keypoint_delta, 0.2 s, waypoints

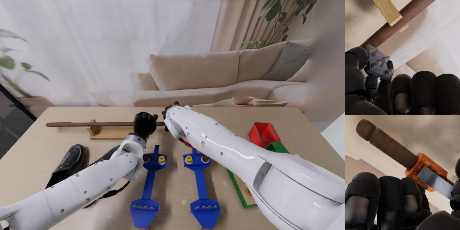R -11 547 472, -19 98 2, -1 2 -100, 52, tips -28 -117 205, -6 -186 211, -4 -124 120, -5 -129 104, 21 -117 96. L -103 512 444, 25 80 55, 0 -57 82, 30, tips -19 137 204, 3 170 193, -4 128 108, 4 136 94, 15 128 80. Camera 622, -1 72 70, 100 1 0

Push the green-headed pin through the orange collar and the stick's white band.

R499497500500499505500499496t500500500i500500500m500500500 L502500499500505493500496507t500500500i500500500
